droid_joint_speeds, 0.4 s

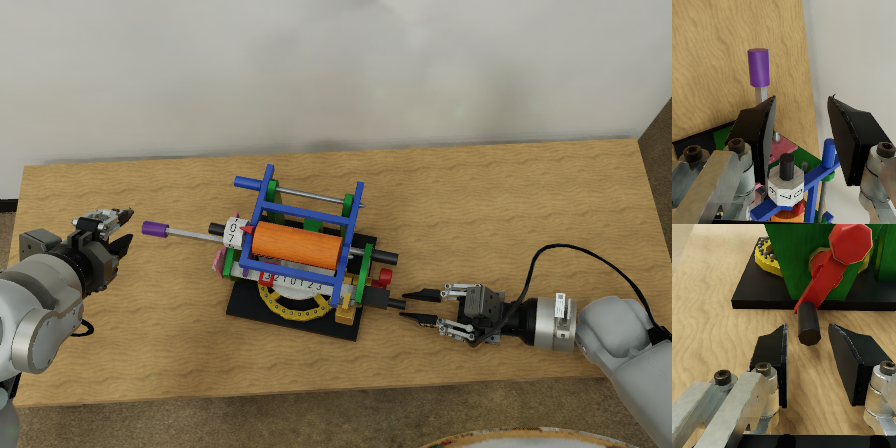R joints -41 50 -8 69 29 24 -53, 418 -85 246, 25 93 -26, 97 -26 2, 30. L joints 55 -46 -35 -119 -137 -2 -65, 498 299 425, 68 -18 -72, 69 -18 70, 36. Camera 129 45 1214, 41 -3 -91, -6 -100 0

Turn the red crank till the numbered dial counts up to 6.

[0.00, 0.02, -0.01, 0.00, 0.00, -0.02, 0.02, 1.00, 0.00, 0.00, 0.00, 0.00, 0.00, 0.00, 0.00, 0.63]
